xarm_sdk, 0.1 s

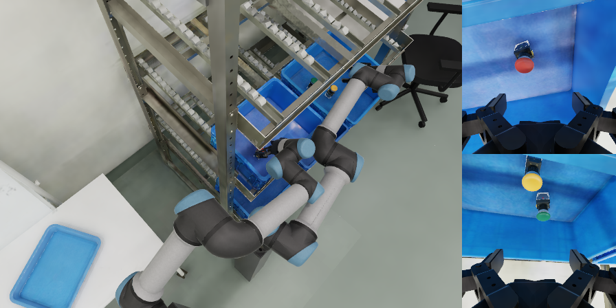R 201 -1126 257, 83 14 -54, -19 98 -3, 85. L 232 -540 217, 62 -1 -78, 14 98 11, 85. Camera -139 68 1476, 32 -34 -88, -72 -69 0
right.set_servo_cartesian([201.0, -1126.1, 256.7, -176.6, 56.9, -166.4])
right.set_gripper_position(848)
left.set_servo_cartesian([232.5, -539.7, 217.4, 172.3, 37.9, 166.9])
left.set_gripper_position(847)

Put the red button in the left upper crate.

right.set_servo_cartesian([201.1, -1126.1, 256.6, -176.7, 57.0, -166.4])
right.set_gripper_position(849)
left.set_servo_cartesian([216.3, -531.2, 258.6, 168.9, 45.1, 159.4])
left.set_gripper_position(849)
